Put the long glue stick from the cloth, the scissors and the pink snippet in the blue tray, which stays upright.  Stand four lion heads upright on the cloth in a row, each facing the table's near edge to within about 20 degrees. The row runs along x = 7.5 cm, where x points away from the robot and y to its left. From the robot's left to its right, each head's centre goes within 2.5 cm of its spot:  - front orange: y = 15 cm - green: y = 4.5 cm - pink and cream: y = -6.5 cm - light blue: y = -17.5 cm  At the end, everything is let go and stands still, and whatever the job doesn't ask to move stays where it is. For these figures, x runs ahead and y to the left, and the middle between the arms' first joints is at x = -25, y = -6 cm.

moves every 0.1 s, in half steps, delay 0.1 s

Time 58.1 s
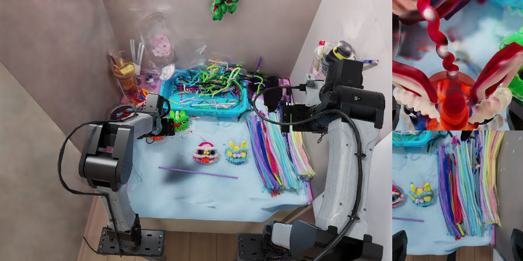C557 R564638343500588547600501496097 L453709384495590543599500511098

L496500502502498500495
L496502502502500500494
L498502500500500500494
L498502498500500500494
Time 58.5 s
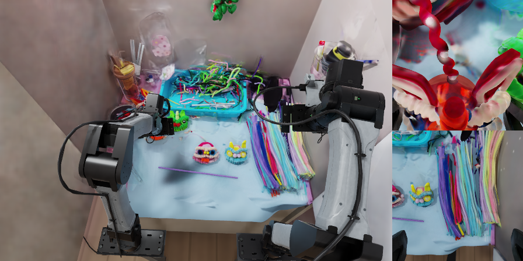C557 R564638343500588547600501496097 L454708385495590544599500512091

L500502498500500500494
L498502498500500500494
L500502496498500500494
L500502498498500500494
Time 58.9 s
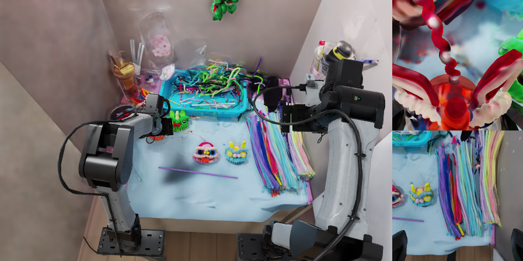C557 R564638343500588547600501496097 L453709385495589545599500512084

L500500498498500500495
L500500498498500500495
L499482486498500500507
L500464474
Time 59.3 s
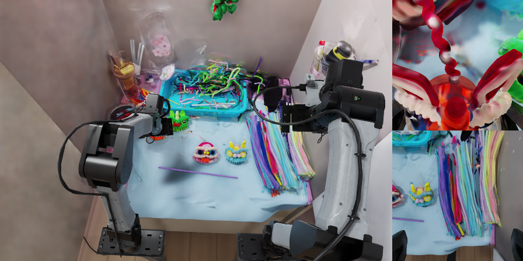C557 R564638343500588547600501496097 L453709385495589544599500512084

L492458446498506500500
L484454425500512500500
L484458423502514500500
L484468425504520498500
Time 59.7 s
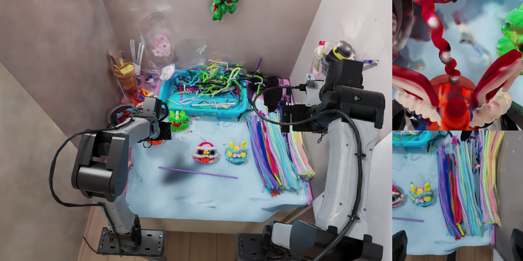C557 R564638343500588547600501496097 L452705376495590543600501510084

L479480429504520498500
L479486431502522498500
L489484457504518498500
L494490470506518498500
